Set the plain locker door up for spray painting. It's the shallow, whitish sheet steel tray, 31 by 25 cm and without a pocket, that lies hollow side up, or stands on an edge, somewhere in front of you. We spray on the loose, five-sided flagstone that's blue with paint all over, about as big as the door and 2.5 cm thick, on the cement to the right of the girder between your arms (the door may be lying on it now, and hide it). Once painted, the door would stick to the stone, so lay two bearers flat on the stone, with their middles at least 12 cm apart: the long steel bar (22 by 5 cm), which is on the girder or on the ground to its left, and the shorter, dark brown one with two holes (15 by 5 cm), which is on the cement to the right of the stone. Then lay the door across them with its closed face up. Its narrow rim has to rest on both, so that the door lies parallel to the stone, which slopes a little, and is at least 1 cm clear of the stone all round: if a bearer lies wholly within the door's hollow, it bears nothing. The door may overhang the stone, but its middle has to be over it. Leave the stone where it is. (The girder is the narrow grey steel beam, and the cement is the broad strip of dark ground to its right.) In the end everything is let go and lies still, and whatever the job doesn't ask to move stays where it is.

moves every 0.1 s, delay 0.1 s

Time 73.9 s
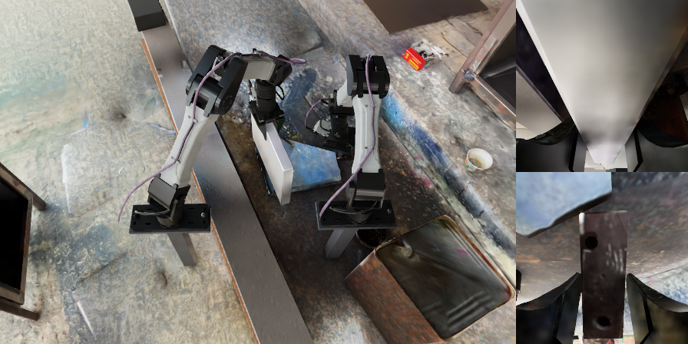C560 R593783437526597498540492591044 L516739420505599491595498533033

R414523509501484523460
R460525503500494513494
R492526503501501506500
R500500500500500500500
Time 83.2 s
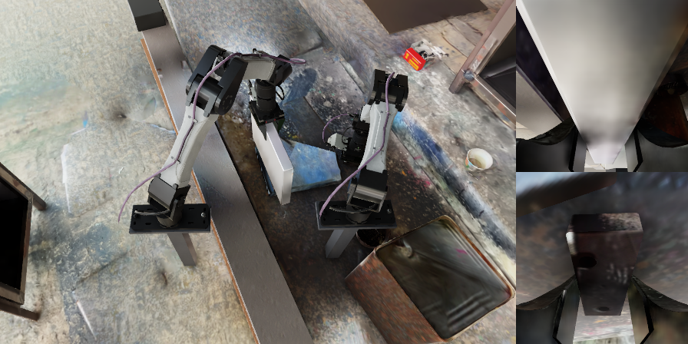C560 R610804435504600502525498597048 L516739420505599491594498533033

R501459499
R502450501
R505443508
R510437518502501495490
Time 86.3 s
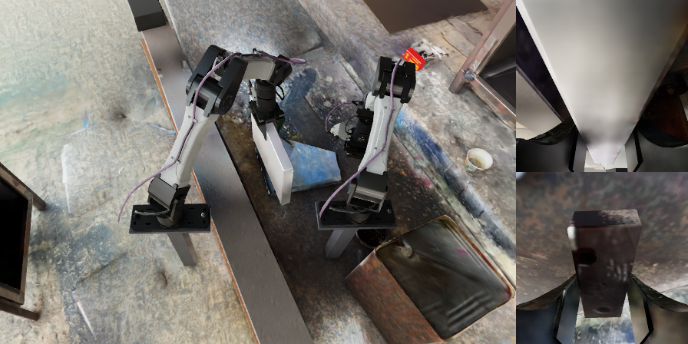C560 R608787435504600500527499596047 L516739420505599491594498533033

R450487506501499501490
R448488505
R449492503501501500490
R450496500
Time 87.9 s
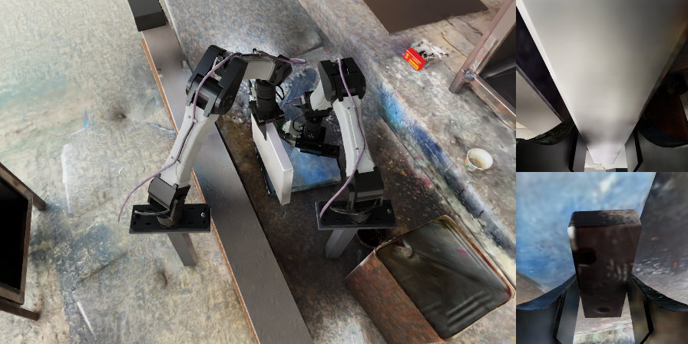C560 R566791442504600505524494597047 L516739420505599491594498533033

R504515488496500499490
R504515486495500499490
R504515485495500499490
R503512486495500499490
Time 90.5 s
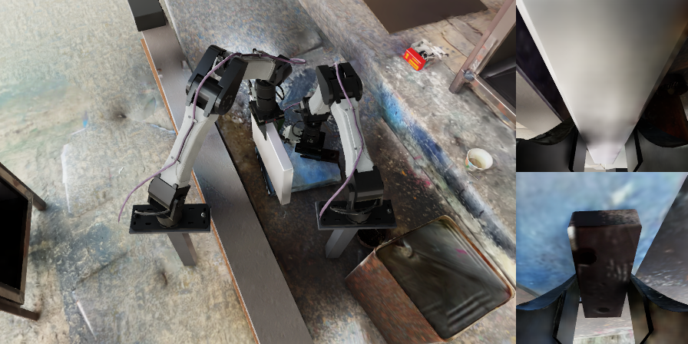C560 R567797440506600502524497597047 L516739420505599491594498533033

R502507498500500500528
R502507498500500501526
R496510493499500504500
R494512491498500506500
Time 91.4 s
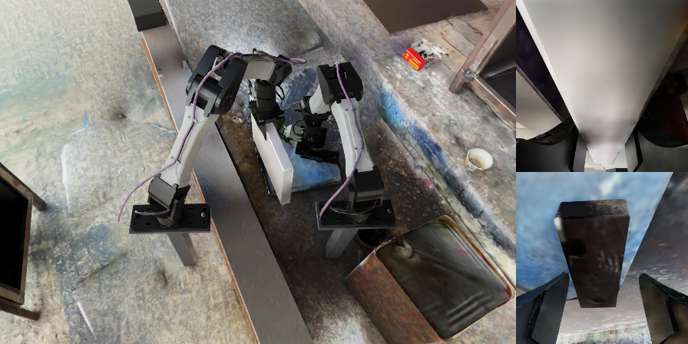C560 R568797441508600502524496597075 L516739420505599491594498533033

R496452501501500503500
R496430502506504505500
R497421497509509507500
R500424483511514509500
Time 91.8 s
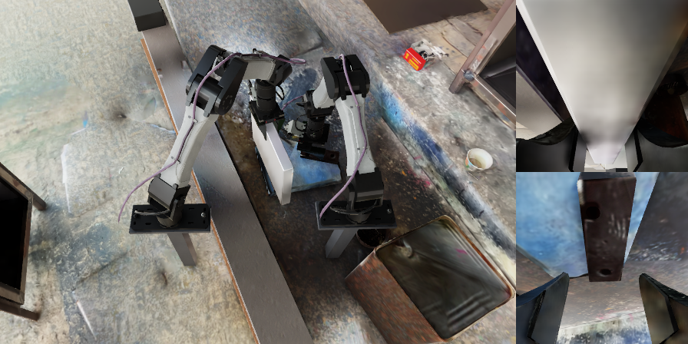C560 R568779438505600505526494596075 L516739420505599491594498533033

R501431477513518511500
R500436476514520512500
R498437481516521513500
R496437486517521513500
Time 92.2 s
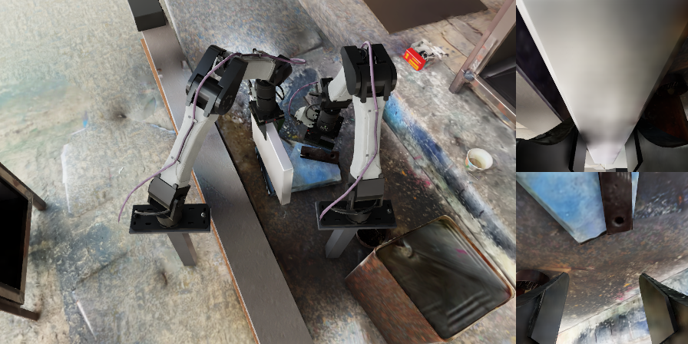C560 R571759428500599514541488591075 L516739420505599491594498533033

R496438487518521513500
R496440485517521513500
R496443481515520513500
R494446477513520515500
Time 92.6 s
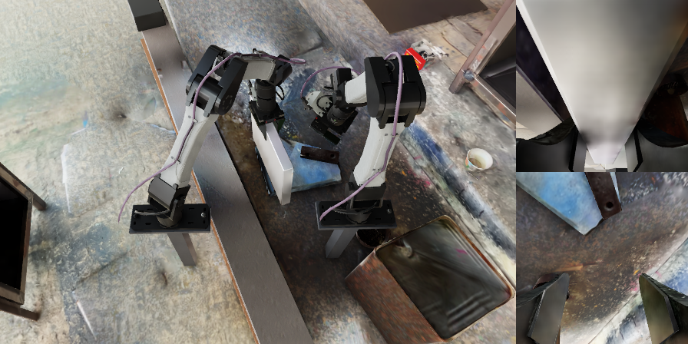C560 R571738423494594534559476577075 L516739420505599491594498533033

R492450472511520516500
R485456469510520518512
R479462466510521520512
R469473464509520523508
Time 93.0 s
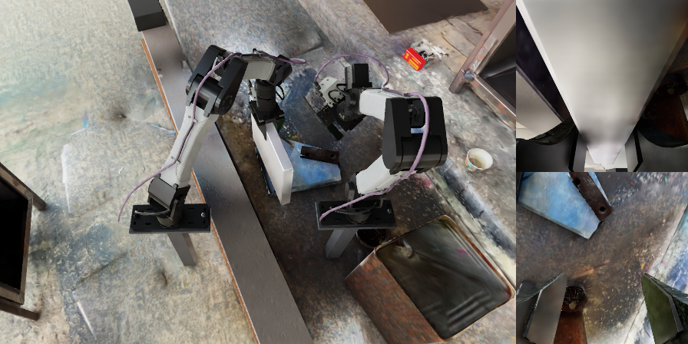C560 R571719416490585551576473560083 L516739420505599491594498533033

R461481463509519525500
R458489468507517524500
R462492473506516523500
R473494482505515518500
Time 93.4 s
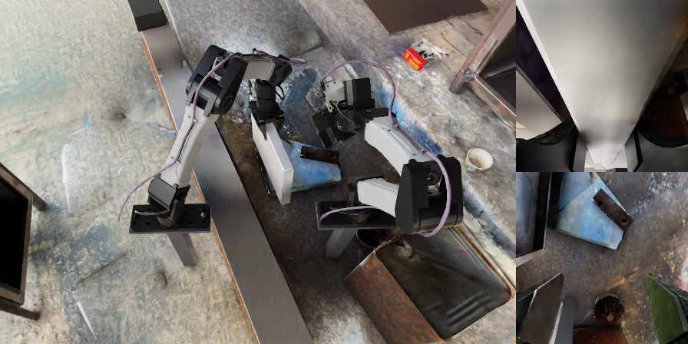C560 R560712405480576562588485545086 L516739420505599491594498533033

R482495488504515514500
R491497496503512509500
R496498501502509505500
R500499503501506502500
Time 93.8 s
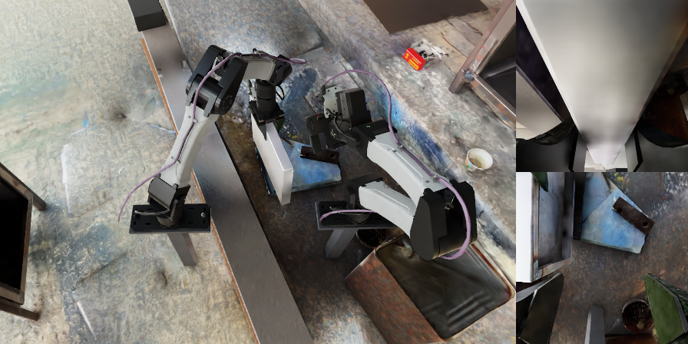C560 R554711400477571566593496537086 L516739420505599491594498533033

R499498504502504501500
R498498504502503501500
R498498505502502501500
R498498505502502501500
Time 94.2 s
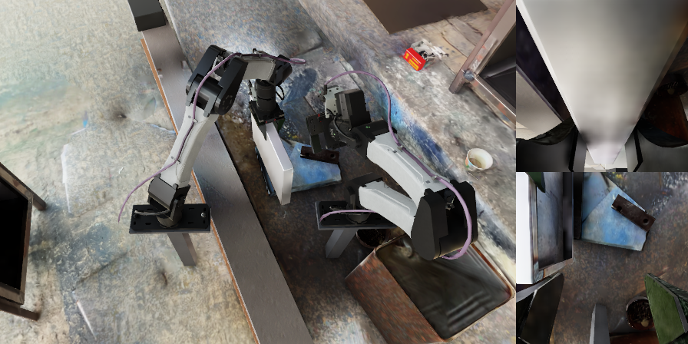C560 R554711399479571567594497533086 L516739420505599491594498533033

R499497505
R498497505503500501500
R498497504
R499498503
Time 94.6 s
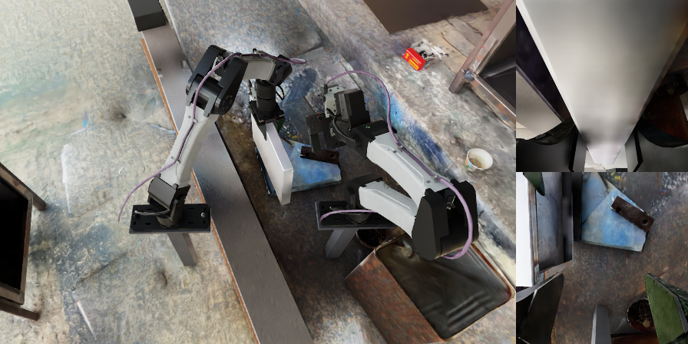C560 R554711400479571568595497532086 L516739420505599491594498533033

R499499502
hold
hold
hold
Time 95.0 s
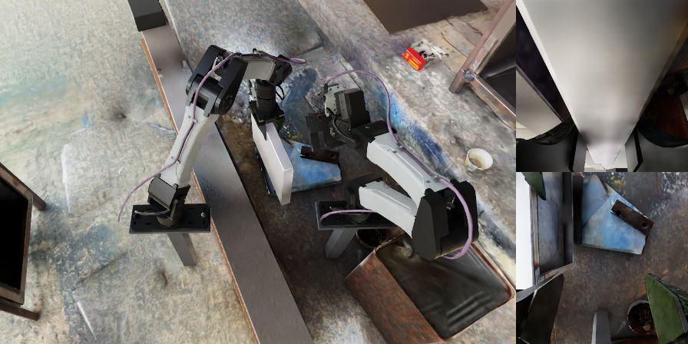C560 R554710401479569569595497532086 L516739420505599491594498533033

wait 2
R490503500501500500500 L498507501500500502490
R480504501502501500500 L496515502501500504490
R464509499 L496519503501500504490
R457512500502505501500 L496522504502500504490
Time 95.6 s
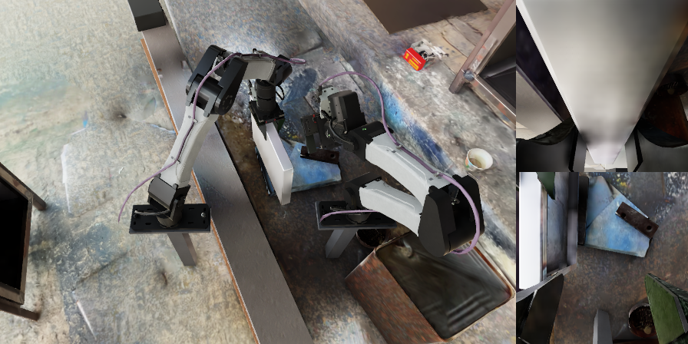C560 R549712400476569568593496536086 L516739420505599491594498533033

R448513500503508502500 L496525504502500504490
R442511503505510504500 L496526504502500503490
R448514508506511505500 L496521503
R453513516508512507500 L497517501500500502490
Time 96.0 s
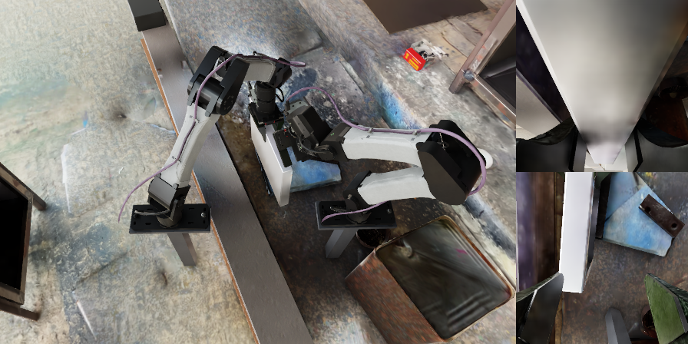C560 R532722394477574563591493542086 L515742420504600491595499533033

R468516523509512509500 L496515499
R478522524508510509500 L495515498
R485524524507507508500 L495515498
R491527521505504506500 L495514498
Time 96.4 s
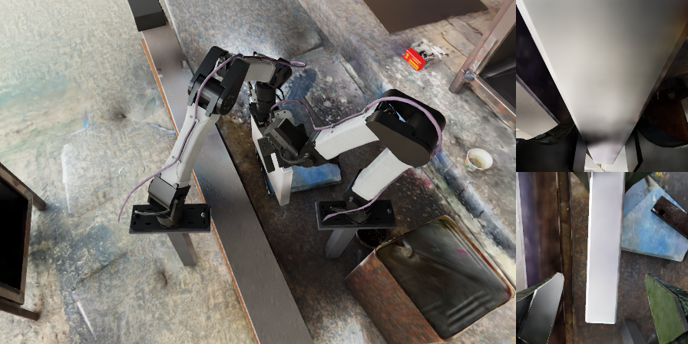C560 R524732397480572566593493536086 L516742420505600492595498533033

R492525522503502505500 L495514498
R490522522502501506500 L495513498
R491512516502500504500 L496509499
R492503510503499502500 L497505500
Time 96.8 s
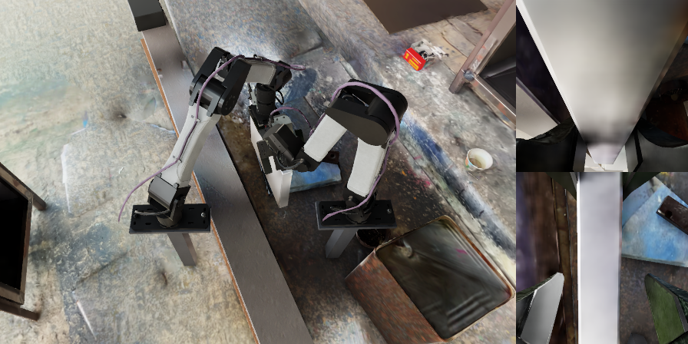C560 R524743401481572567595495532086 L515745420503599490595500533033

R493496508503499502500 L498502500
R496497506 L498501499
R498499504501499499460 L497501498
R499500503500499499460 L497500497
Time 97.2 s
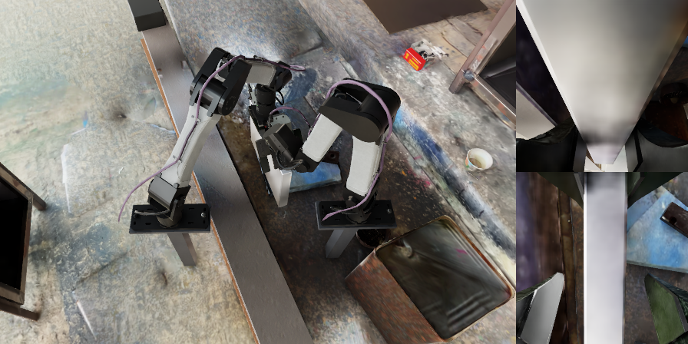C560 R522742403478570568595497532079 L515746421503600492595500533033

R500501502500500498460 L498500497
R500501502500500499460 L499499498
R500500502500500499460 L499498499
R501500502500500499467 L499498499
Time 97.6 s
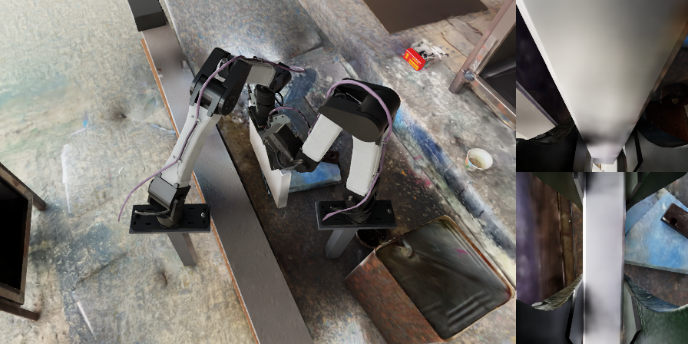C560 R522742403478570568594497533034 L515746420503600491594500533033

R501500502500500499467 L499498499
R500500502500500499467 L500498499
L500498499
L499498498
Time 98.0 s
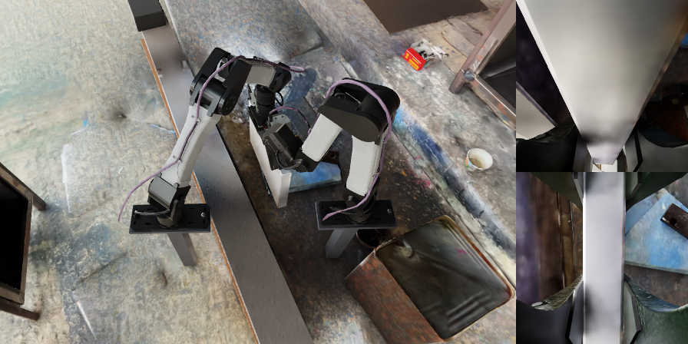C560 R522742403478570568594497533034 L515746420502600492594500533033

L500498498
L500498498
L500498498
L500498498
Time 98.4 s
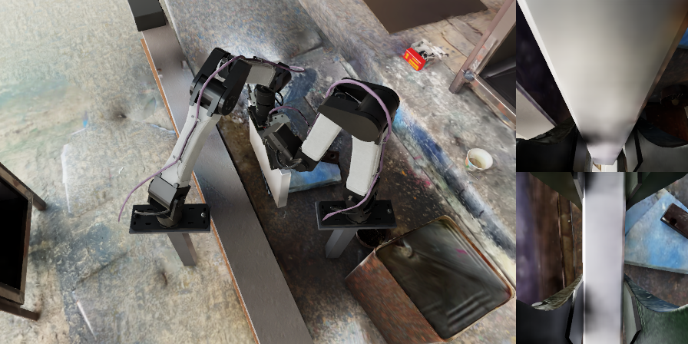C560 R522742403478570568594497533034 L515746420502600492594501533033

L500498498
L500498498
L500498498
L500498498
L500498498
L500498498
L500498498
L500498498
L499498498
L500498498499500500540
L500498498499500500540
L500500500500500500540
L499511510505500501511
L498519511506500502507
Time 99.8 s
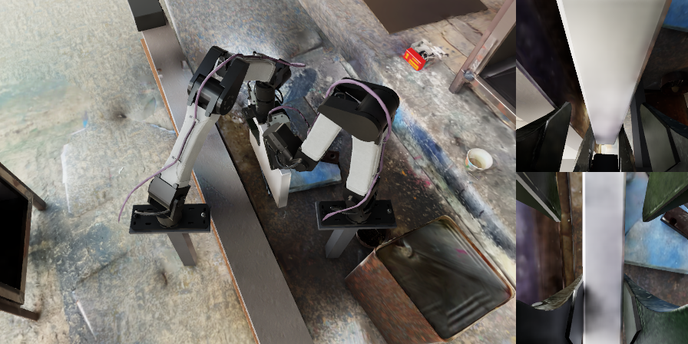C560 R522743403478570568594497533034 L515740417505599486594500533077

L498520511506500502500
L499519510505500502500
L499518509505500502500
L499517506503500501500
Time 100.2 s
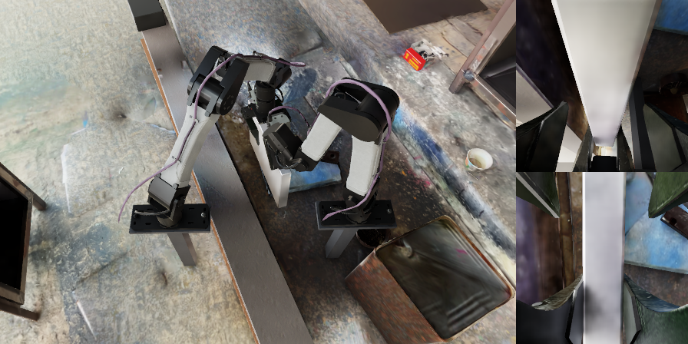C560 R522743403478570568594497533034 L515741419504599489594500533080

L498515504
L499511501
L498497506
L498485511
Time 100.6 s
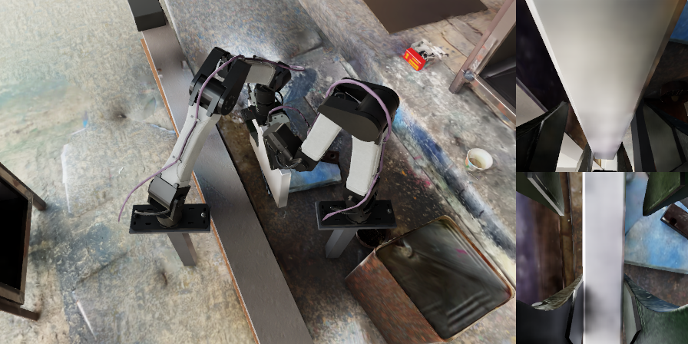C560 R522743403478570568594497533034 L515745420503600491594500533080

L495469520
L492455527
R507500503499500503490 L477449526500500501500
R513500504498500506490 L463450518499501503500
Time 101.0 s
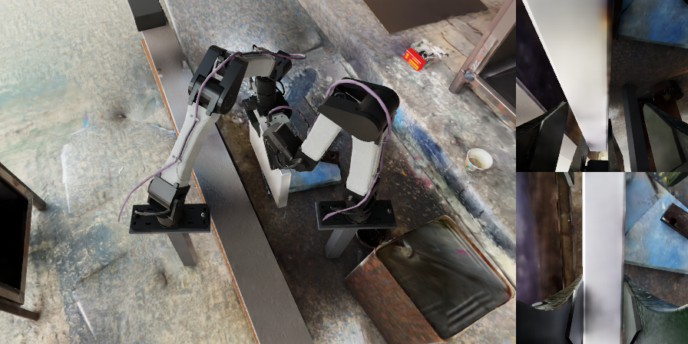C560 R522743403478570568594497533034 L516738427506600495595496532080

R524500508496500512490 L441456501501502506500
R532500510495500516490 L428451495505504505500
R534502511494500518490 L427447493510505503500
R534503510495500518490 L434447502514506500500
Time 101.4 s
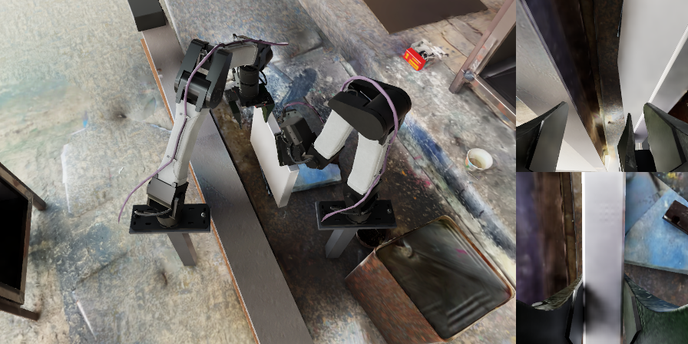C560 R530742406468570564594513533034 L495729427499600493595503532080

R532505509495500518490 L451458507514506499500
R530507509496500518490 L463469507512506500500
R529508508496500518490 L480479506509505500500
R528510508495499519490 L491483505507504499500
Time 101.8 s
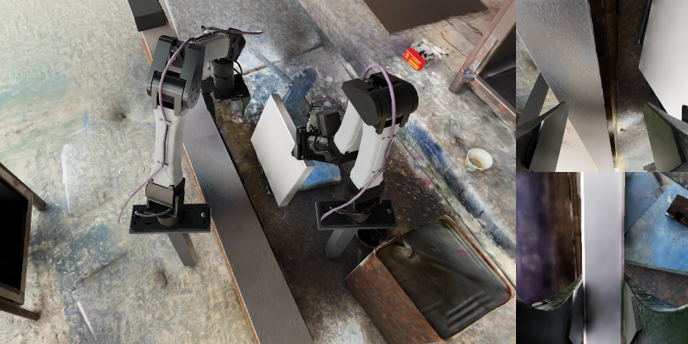C560 R541744410456567560590533530034 L481722427498600502596502529080

R528512508495499520490 L497483506506502498500
R529514509494499521490 L498482506506501498500
R530518509493498523490 L498482506506500498500
R531522510492498525490 L498482505506500498500
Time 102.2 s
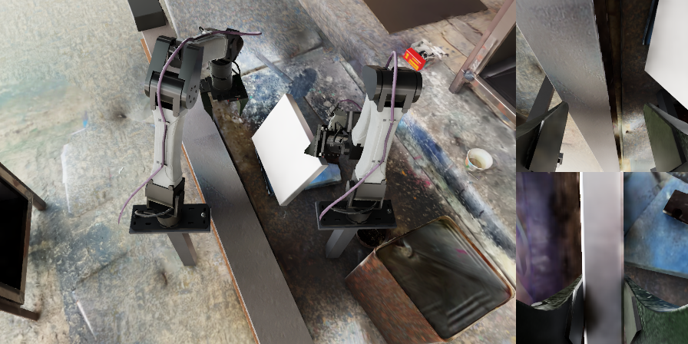C560 R553749414443560557581553526034 L480722427498600503596502526080

R530525509492497526490 L499483505505500498500
R526525508493497526490 L499489503503500499500
R521524507494496524490 L499496502
R516522505494496523490 L500501500
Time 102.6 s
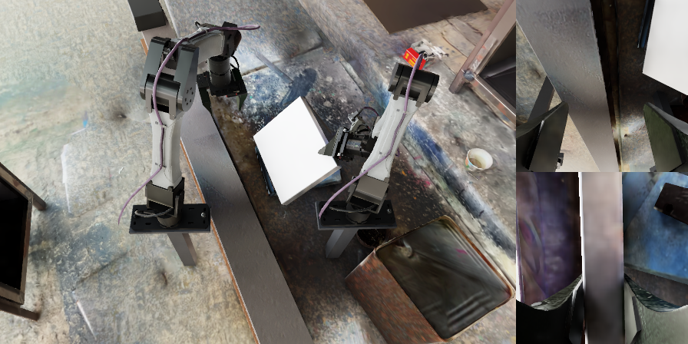C560 R564757418431549553567572520034 L480717428499600508596499526080

R512520504495497521490
R509519503496497520490
R507518502496497518490
R506518501496497517490
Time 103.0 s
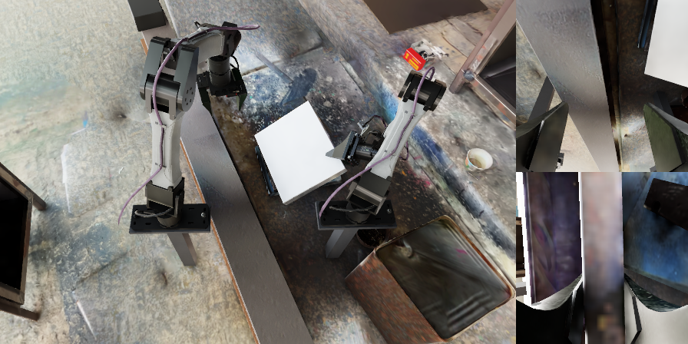C560 R571766421422539550551585514035 L480717428499600508596499526080

R505520501497498515508
R505523501498498513500
R505526500500498509514
R503524499500498508496
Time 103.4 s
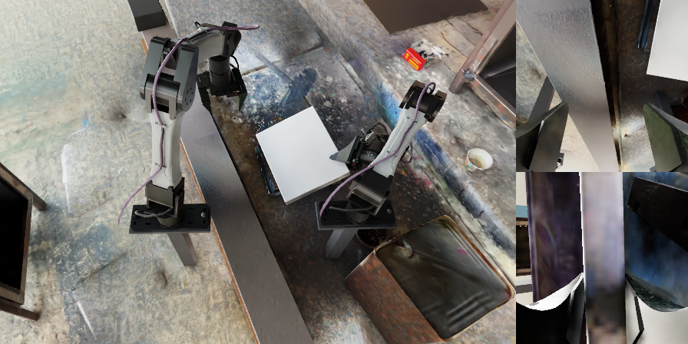C560 R576777423419533548544589512039 L480717428499600508596499526080

R497516497499500510500
R492505495497503516492
R491505495499503514495
R491507496500503512494
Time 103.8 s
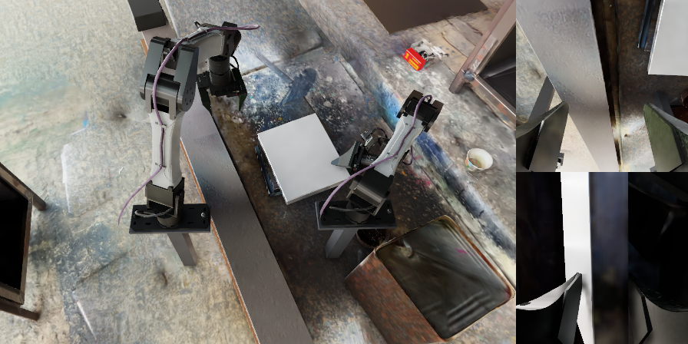C560 R579787424418534545544589513046 L480717428499600508596499526080

R491506496501502510505
R489507496501501509500
R489503496501501508500
R489501496501501507500
